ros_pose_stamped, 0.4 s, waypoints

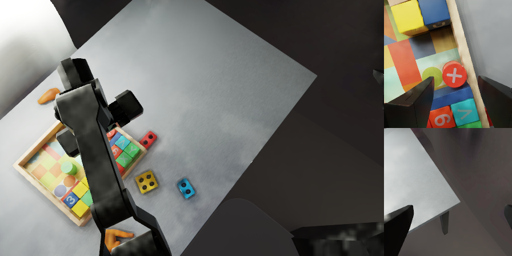R 356 -253 286, 76 -2 -65, -1 -100 2, 86. L 521 304 65, 22 6 -97, 28 -96 0, 43. Camera 222 191 733, 32 -12 -94, -34 -94 0
right_pose: {position: {x: 0.3560, y: -0.2533, z: 0.2855}, orientation: {x: 0.908, y: 0.000, z: 0.420, w: 0.009}}
right_gripper: {position: 0.0860}
left_pose: {position: {x: 0.5205, y: 0.3038, z: 0.0653}, orientation: {x: -0.983, y: -0.141, z: -0.115, w: 0.016}}
left_gripper: {position: 0.0431}

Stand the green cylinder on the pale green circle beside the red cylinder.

right_pose: {position: {x: 0.3560, y: -0.2533, z: 0.2856}, orientation: {x: 0.908, y: 0.000, z: 0.420, w: 0.009}}
left_pose: {position: {x: 0.4741, y: 0.4013, z: 0.0647}, orientation: {x: -0.984, y: -0.145, z: -0.099, w: 0.015}}
left_gripper: {position: 0.0436}
